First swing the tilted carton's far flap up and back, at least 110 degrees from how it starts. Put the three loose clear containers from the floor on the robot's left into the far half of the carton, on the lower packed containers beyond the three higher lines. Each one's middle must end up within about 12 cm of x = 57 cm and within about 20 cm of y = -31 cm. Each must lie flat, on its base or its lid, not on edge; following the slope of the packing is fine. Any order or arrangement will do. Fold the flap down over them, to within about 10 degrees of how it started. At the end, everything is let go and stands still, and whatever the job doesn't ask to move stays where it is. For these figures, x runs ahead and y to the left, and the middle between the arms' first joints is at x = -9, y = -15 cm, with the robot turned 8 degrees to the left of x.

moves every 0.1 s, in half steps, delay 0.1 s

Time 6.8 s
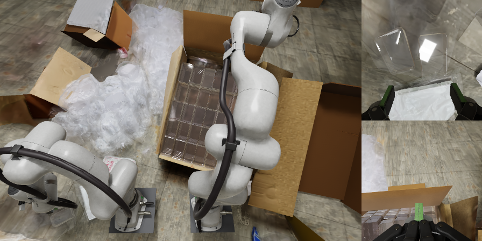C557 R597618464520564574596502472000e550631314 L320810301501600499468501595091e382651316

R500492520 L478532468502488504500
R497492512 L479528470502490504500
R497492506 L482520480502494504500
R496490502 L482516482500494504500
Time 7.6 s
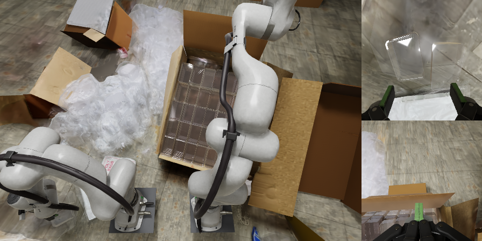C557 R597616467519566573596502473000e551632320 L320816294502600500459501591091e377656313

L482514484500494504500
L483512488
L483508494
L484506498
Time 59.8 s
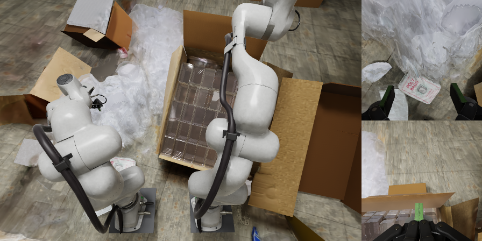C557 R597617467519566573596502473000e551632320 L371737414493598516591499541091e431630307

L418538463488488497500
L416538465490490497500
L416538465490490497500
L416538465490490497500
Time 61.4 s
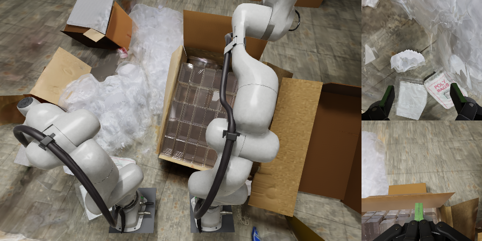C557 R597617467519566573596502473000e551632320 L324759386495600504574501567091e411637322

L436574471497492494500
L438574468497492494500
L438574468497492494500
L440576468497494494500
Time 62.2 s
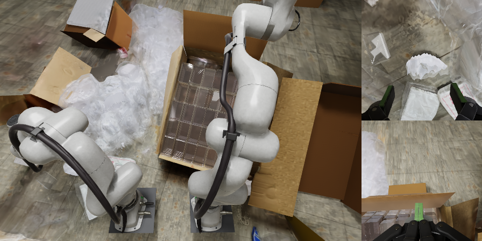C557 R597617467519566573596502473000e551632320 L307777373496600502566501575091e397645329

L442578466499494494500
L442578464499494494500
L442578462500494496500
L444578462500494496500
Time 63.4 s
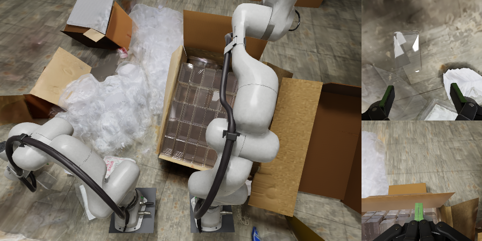C557 R597617467519566573596502473000e551632320 L282806347498600499552502585091e374667332

L473550493504498496500
L477546494
L484540500504500496500
L488536501504500496500
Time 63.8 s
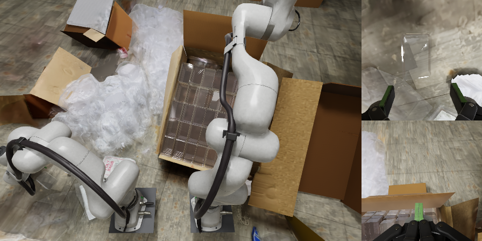C557 R597617467519566573596502473000e551632320 L278811343498600498550503587091e370672331

L490534503506500495500
L492532505506500495500
L492530505506502495500
L492530505504502496500
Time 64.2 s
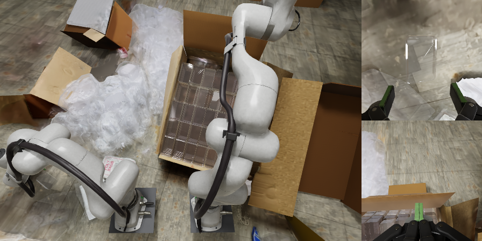C557 R597617467519566573596502473000e551632320 L276814341498600498548503587091e368675330

L494530505504502496500
L495528507503502494500
L499526508503502494500
L501522512505502493500
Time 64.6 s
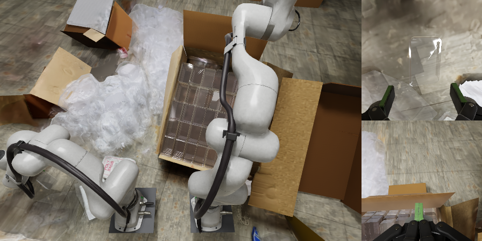C557 R597617467519566573596502473000e551632320 L274815340498600498548503588091e367677330

L505518513505502493500
L507516513505502493500
L510514515503502494500
L510514515503504494500
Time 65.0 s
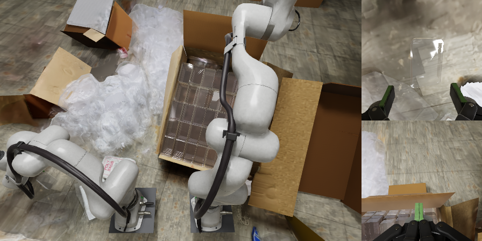C557 R597617467519566573596502473000e551632320 L274816339498600498548503588091e366678330

L509514513503502494500
L507510507503502494500
L504504502
hold
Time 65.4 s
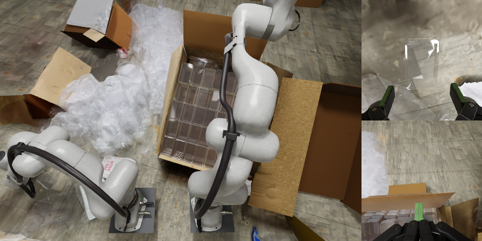C557 R597617467519566573596502473000e551632320 L275818341499600500549500587091e366679329

hold
hold
hold
hold
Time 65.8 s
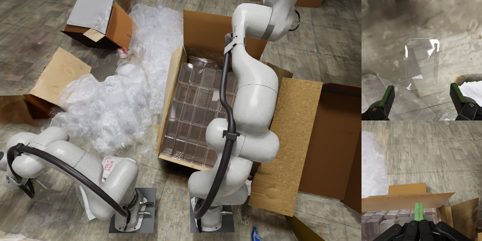C557 R597617467519566573596502473000e551632320 L275818341501600500549499587091e365680329

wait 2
L502528500498504500500
L502558500498508500500
L500574498498510502500
L494584499500508502500
L486586498501506506500
L480582498501504508500
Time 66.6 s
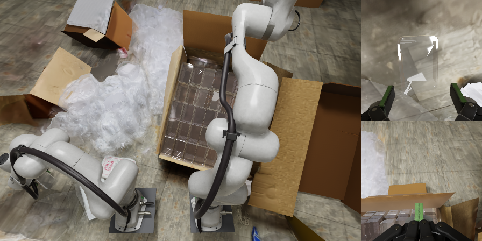C557 R597617467519566573596502473000e551632320 L277827341504600500552498585091e363685329

L478578500501502508500
L478564502501500508500
L478552502501500508500
L478534502501500508500
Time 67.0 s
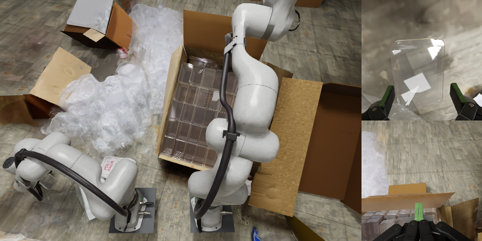C557 R597617467519566573596502473000e551632320 L278837341504600500553498585091e361693329

L478520502501500508500
L480510502501500508500
L482506502501500508500
L484504502501500506500
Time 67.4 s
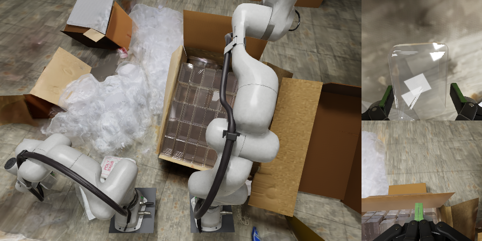C557 R597617467519566573596502473000e551632320 L277840341503600500553499585091e360696329

L486506500501500506500
L488506499501500506460
L492506499500500504460
L498504500500500502460
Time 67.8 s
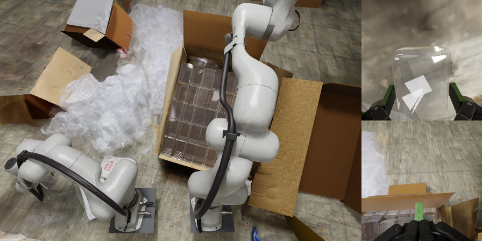C557 R597617467519566573596502473000e551632320 L275840341501600500553499585083e360697329

L500500500500500500468
L500500500500500500473
L500500500500500500473
L500500500500500500473
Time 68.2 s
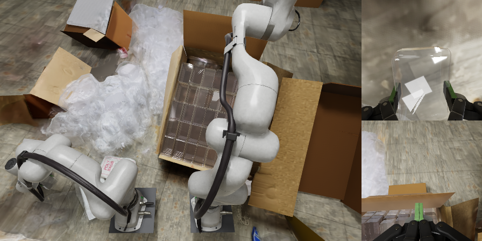C557 R597617467519566573596502473000e551632320 L275841341500600500553500585073e360696329

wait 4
L500450500
L500402500
L502354500
L514318497
L531352489497500492490
L543400485495502490490
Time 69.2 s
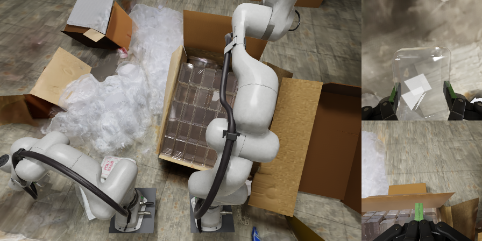C557 R597617467519566573596502473000e551632320 L269825343496600502553500585073e362689328

L549450485493502491490
L548480483493502491490
L542490483493502493490
L535486484493502493490
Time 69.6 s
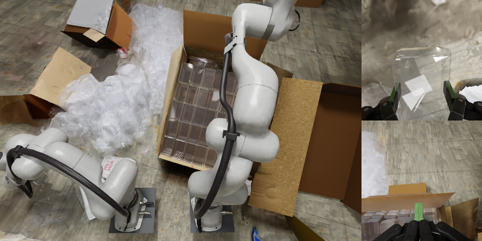C557 R597617467519566573596502473000e551632320 L271818343498600503553499585073e364681328

L527482489495500494490
L517480494
L510484497
L504492498
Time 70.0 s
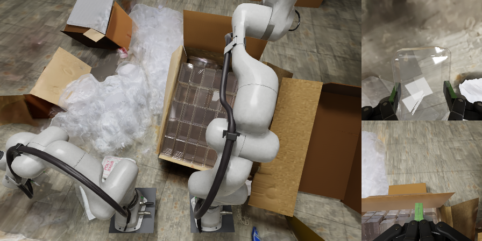C557 R597617467519566573596502473000e551632320 L274816341500600500554500584073e366679328

hold
L498506500
L498508502
L496506502
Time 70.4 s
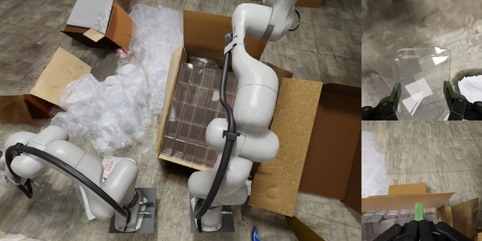C557 R597617467519566573596502473000e551632320 L275815341501600500553499585073e366677328

L494506503
L494506503
L494506503
L494506503
L494506503
L520474532500506502490
L543442562500510502490
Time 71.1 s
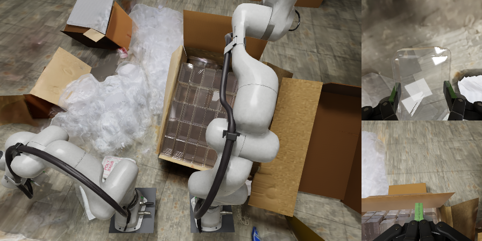C557 R597617467519566573596502473000e551632320 L276815341501600500553499585073e367677329

L566410587500514502490
L587386599502516502490
L601372594502516502490
L607370581502516502490
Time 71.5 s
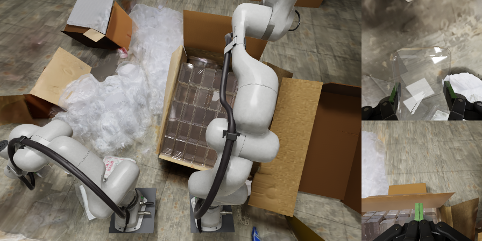C557 R597617467519566573596502473000e551632320 L281806355499600500559500581073e373670332

L614372570502516500490
L618376564502516500490
L621378559502516500490
L621380557502516500490
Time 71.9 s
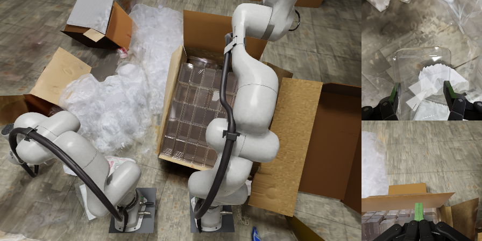C557 R597617467519566573596502473000e551632320 L292792369498600501565500576073e383658334

L623380557502518500490
L623382555502518502490
L624384553502518502490
L626386553504518502490
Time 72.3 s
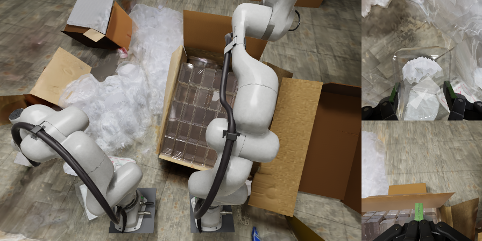C557 R597617467519566573596502473000e551632320 L309774382497600502573501568073e398646331

L630388552504518502490
L630390552506518501490
L621408543506518501490
L608426535504516502490
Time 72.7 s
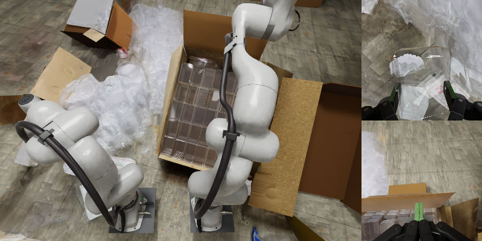C557 R597617467519566573596502473000e551632320 L326758393496600504579501561073e410638325

L597442526504514502490
L593454524504514502490
L593460526504516502490
L593462526504516502490
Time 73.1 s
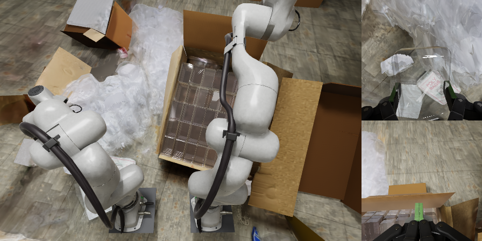C557 R597617467519566573596502473000e551632320 L339750400495600507584500555073e418634319

L596460528504516502490
L595458526504516502490
L593458526506514503490
L593458524506514503490
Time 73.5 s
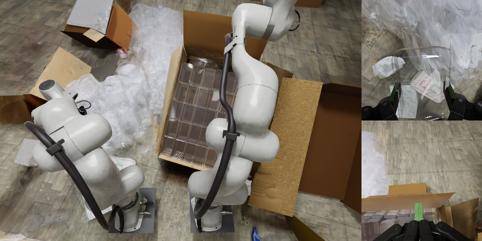C557 R597617467519566573596502473000e551632320 L350746406495600508588500548073e422632316

L593458522506516503490
L593458522506516501490
L591454520506516501490
L591452520506516501490
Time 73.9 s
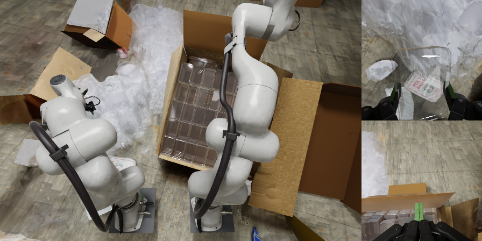C557 R597617467519566573596502473000e551632320 L364740413494599512592501540073e428631312

L589450521506514501490
L603438525506516501490
L616426530508520501490
L628414534508522501490
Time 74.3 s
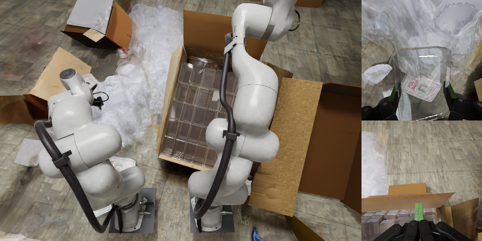C557 R597617467519566573596502473000e551632320 L375734418494599514594501534073e431630308

L633406538510524501490
L635402540510524501490
L635402540512522499490
L620416535510520497490
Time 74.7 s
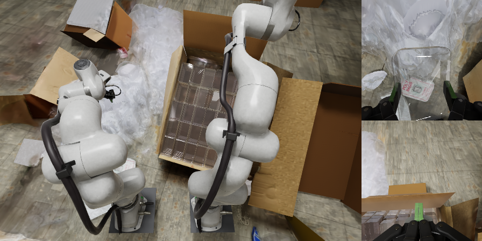C557 R597617467519566573596502473000e551632320 L396720425493598520598503520073e437630302

L606428531510518495490
L593440526508516495490
L591448526508514495490
L593454526506516495490
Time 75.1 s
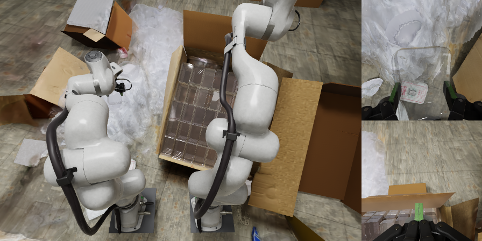C557 R597617467519566573596502473000e551632320 L412710430494597525599503511073e439630298

L595456526506516495490
L599460524506516495490
L599462524507516493490
L601466521507516493490
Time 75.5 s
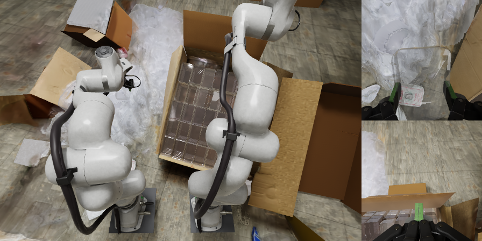C557 R597617467519566573596502473000e551632320 L425705435495596528600504503073e440630297

L601472521507516493490
L603476521508516495490
L603480521510516495490
L605484523509516493490
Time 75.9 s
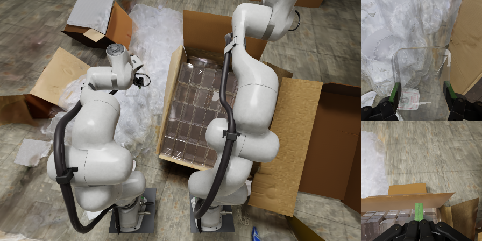C557 R597617467519566573596502473000e551632320 L437702437498595530600504496073e441630297

L605488525511516493490
L603490527511516493490
L605494527511514493490
L607496527511514493490
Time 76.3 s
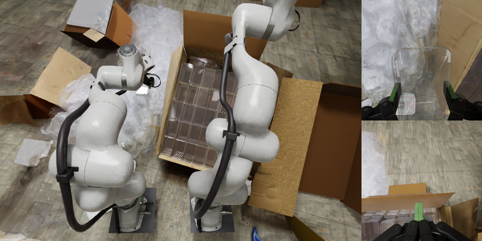C557 R597617467519566573596502473000e551632320 L452701438500594533599504488073e442630297

L607496527511516493490
L609496524511516491490
L609496522511514491490
L609496522511514491490
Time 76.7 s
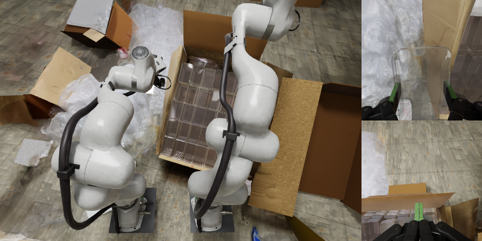C557 R597617467519566573596502473000e551632320 L469701439504593537598504480073e443630298

L609498518513512491490
L608500515515510490490
L606502511517508490490
L603508507519506492490
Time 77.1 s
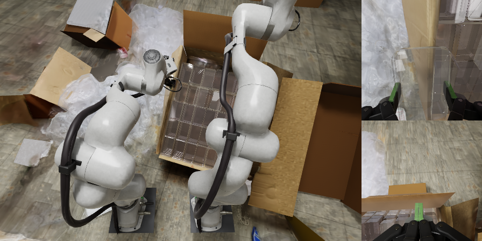C557 R597617467519566573596502473000e551632320 L482701439508591540597503474073e444630299

L599516503519504492490
L597522502519502494490
L588536511519502494490
L583550519517500494490
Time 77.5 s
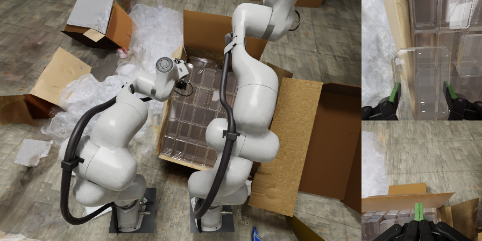C557 R597617467519566573596502473000e551632320 L497703439511588547596503472073e445631300

L573558528515500492490
L557568544511500493490
L542572554509500493490
L530572559507500493490
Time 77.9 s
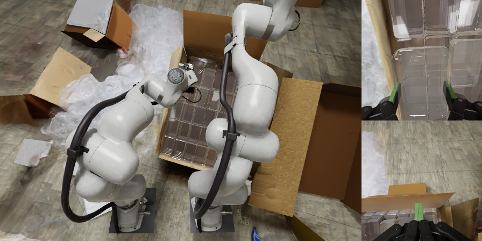C557 R597617467519566573596502473000e551632320 L509710440511584553596505472073e446631306

L526554554505502491490
L525542550503502490490
L525530546503502492490
L523524542503502492490
